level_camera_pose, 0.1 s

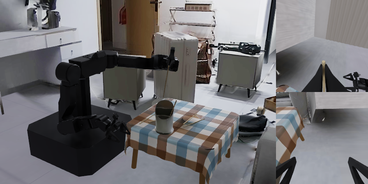R -84 805 1453, 78 36 -51, -55 3 -83, 99. L 181 441 1628, -22 -1 -98, -97 -13 22, 4. Base. Camera 845, 0 34 94, 100 0 0
R479701613578536449445503417099 L545610657478499402403487522004 B500500500

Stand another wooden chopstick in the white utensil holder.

L547610656478498402403487522000
